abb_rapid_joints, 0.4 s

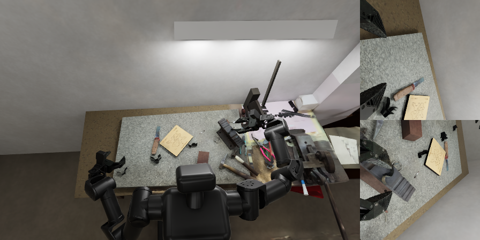R joints -37 -57 29 -72 -22 12 75, 527 -346 157, 25 70 -67, 94 -34 0, 54. L joints 18 21 46 -133 -5 55 -69, 376 445 171, 75 -29 -59, -37 -93 -1, 95. Camera -100 46 1393, 50 -1 -87, -5 -100 -2
T_ROB_R: MoveAbsJ [-37.4,-57.2,28.9,-72.1,-22.4,11.8,74.8], vmax, fine, tool0;
T_ROB_R: g_MoveTo 53.8;
T_ROB_L: MoveAbsJ [18.2,20.6,45.6,-132.6,-4.8,54.9,-69.4], vmax, fine, tool0;
T_ROB_L: g_MoveTo 94.6;

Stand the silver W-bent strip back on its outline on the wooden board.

T_ROB_R: MoveAbsJ [-35.9,-55.8,29.2,-70.2,-22.0,10.1,72.7], vmax, fine, tool0;
T_ROB_R: g_MoveTo 53.4;
